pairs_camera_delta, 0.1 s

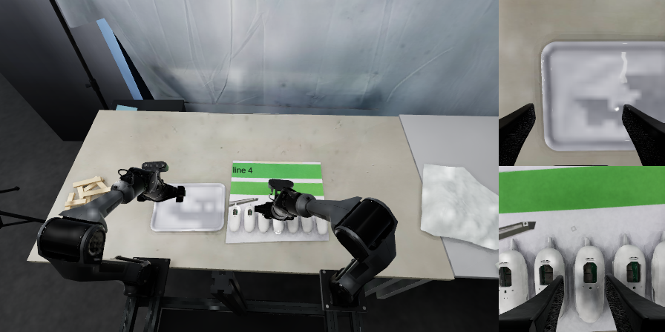R 97 162 949, -1 30 95, 100 6 -1, 45. L -287 107 948, 1 33 94, 100 2 -1, 99. Camera 931, -1 -55 -83

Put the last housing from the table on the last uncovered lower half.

R: position x=+26 y=-21 z=-21 rotation rx=+0.0 ry=+0.2 rz=-0.7 grip=+41 | L: position x=+0 y=+0 z=+0 grip=+1
